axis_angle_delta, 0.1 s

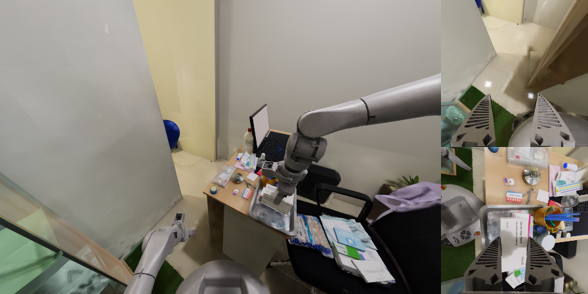R 419 -255 136, 23 -13 -96, 84 -48 27, 73. L 416 237 -217, 46 1 -89, 0 -100 -2, 119. Base. Camera 49 24 642, 84 0 -54, 0 -100 1

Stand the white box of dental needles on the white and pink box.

right position: 1.2 -0.3 0.2; rotation: 0.07 -0.35 -0.93 1.0; gripper: 6.9
left position: 0.0 0.0 0.0; gripper: 11.9
base: 0.0 0.0 0.0
